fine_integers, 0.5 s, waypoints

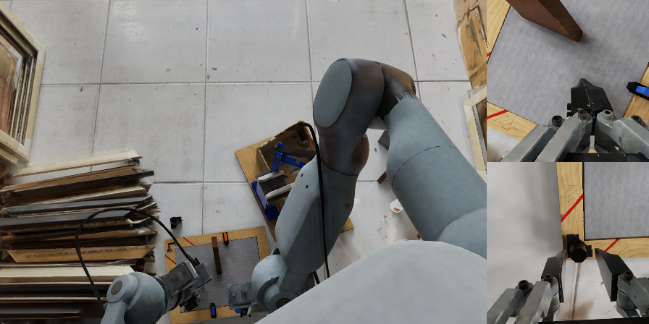R 170 -81 46, 0 -1 -100, 93 -37 0, 31. L 281 37 31, 2 -38 -93, -100 -5 -1, 0. Camera 105 27 1190, 32 -18 -93, -50 -87 0
16987,-8149,4555,25947,17618,-66,3128,28071,3673,3132,20610,-19699,4102,0

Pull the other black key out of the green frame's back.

16751,-8111,4167,26003,17633,7,0,27843,3914,2921,20625,-19694,4026,0
